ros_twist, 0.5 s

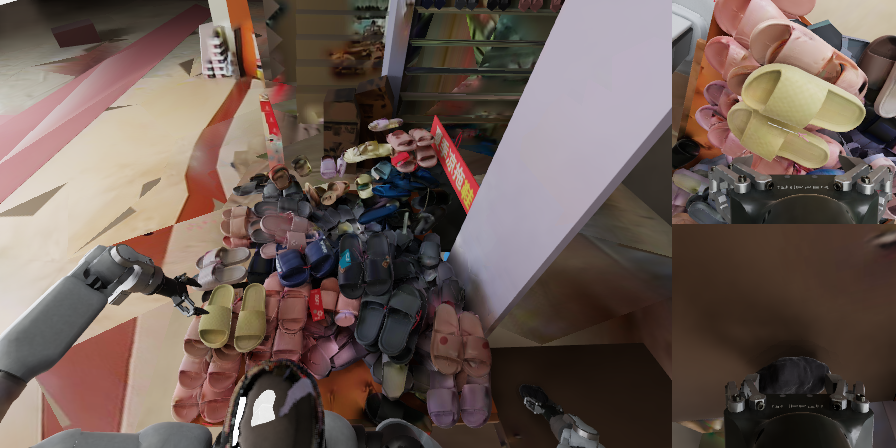R 217 -852 27, 66 -19 -73, 28 96 0, 72. L 409 296 432, 22 -44 -87, 90 44 0, 102. Camera -101 -65 1274, 70 -5 -71, -4 -100 3

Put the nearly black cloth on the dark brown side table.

right_twist: {linear: {x: -0.001, y: -0.001, z: -0.003}, angular: {x: 0.00, y: 0.00, z: 0.00}}
right_gripper: {position: 0.046}
left_twist: {linear: {x: 0.000, y: 0.000, z: 0.000}, angular: {x: 0.00, y: 0.00, z: 0.00}}
left_gripper: {position: 0.102}
